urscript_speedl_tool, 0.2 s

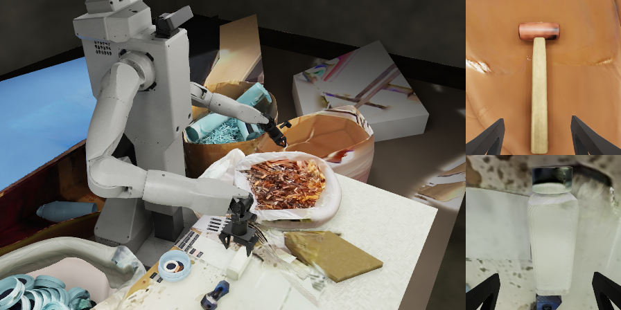R 18 1137 1065, -4 100 -6, 88 1 -48, 81. L 286 1348 2092, 52 83 19, 34 0 -94, 59. Camera 1222, 0 56 83, 100 0 0

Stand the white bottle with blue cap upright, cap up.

speedl(in_tool([0.036, -0.001, 0.001, -0.02, -0.07, -0.04]), a=5) # right
rq_move(22) # right
speedl(in_tool([0.000, 0.000, 0.000, 0.00, 0.00, 0.00]), a=5) # left
rq_move(86) # left
